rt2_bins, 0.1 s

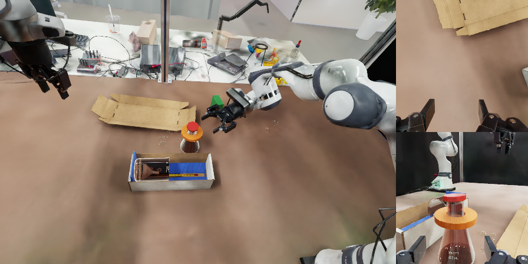R 547 -173 104, -47 87 -15, 88 48 0, 80. L 515 341 281, 0 0 -100, -41 -91 0, 64. Camera 3 2 717, 63 -16 -76, -9 -99 13

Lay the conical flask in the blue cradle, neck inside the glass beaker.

0 128 128 125 132 130 128 20 128 128 128 128 128 128 67
